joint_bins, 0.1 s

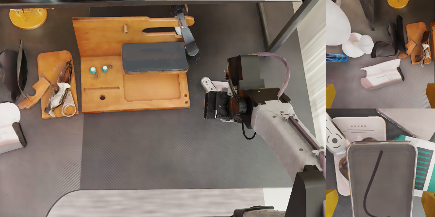R joints 5 84 45 -34 10 8, 296 -275 54, 31 -14 -94, -9 -99 11, 86. L joints 14 76 97 -84 7 11, 271 324 314, 47 0 -88, 3 -100 1, 94. Camera 2 -4 870, 33 -12 -94, -3 -99 11

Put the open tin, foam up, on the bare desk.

128 128 128 128 128 128 218 128 128 128 128 128 128 255
